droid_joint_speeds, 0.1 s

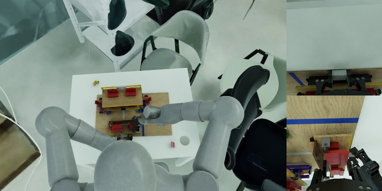R joints 95 27 -127 -101 -108 -26 -14, 351 9 77, 1 44 -90, -100 2 -1, 43. L joints -86 14 135 -117 37 33 -60, 298 60 24, 43 -1 -91, 1 100 0, 30. Camera 18 -35 1278, 40 -2 -92, -7 -100 -1

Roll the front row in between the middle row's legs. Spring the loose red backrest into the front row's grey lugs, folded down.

[-0.02, -0.06, 0.03, 0.04, 0.02, -0.02, 0.02, 1.00, 0.00, 0.00, 0.00, 0.00, 0.00, 0.00, 0.00, 1.00]
